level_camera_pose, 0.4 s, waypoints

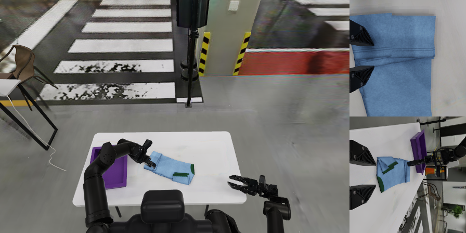R 358 1139 443, -86 28 42, 44 -1 90, 34. L -163 1279 606, 33 94 5, 86 -28 -43, 35. Camera 1313, 0 76 65, 100 0 0
R590785361414528542544499590034 L459820401533594505586472457035

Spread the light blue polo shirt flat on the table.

L459820401533594505586472457031
